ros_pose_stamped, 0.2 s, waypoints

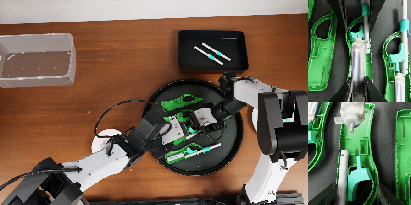R 265 -129 22, -25 62 -75, 92 38 0, 42. L 225 -37 70, 27 -61 -74, -93 -38 -2, 13. Camera 21 28 897, 37 -1 -93, -4 -100 0
right_pose: {position: {x: 0.2650, y: -0.1290, z: 0.0215}, orientation: {x: -0.518, y: -0.777, z: -0.199, w: 0.296}}
right_gripper: {position: 0.0421}
left_pose: {position: {x: 0.2249, y: -0.0366, z: 0.0705}, orientation: {x: 0.772, y: -0.525, z: 0.303, w: 0.190}}
left_gripper: {position: 0.0133}

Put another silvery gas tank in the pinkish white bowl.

right_pose: {position: {x: 0.2650, y: -0.1290, z: 0.0215}, orientation: {x: -0.519, y: -0.777, z: -0.199, w: 0.297}}
right_gripper: {position: 0.0388}
left_pose: {position: {x: 0.2713, y: -0.0394, z: 0.1452}, orientation: {x: 0.745, y: -0.513, z: 0.385, w: 0.180}}
left_gripper: {position: 0.0000}
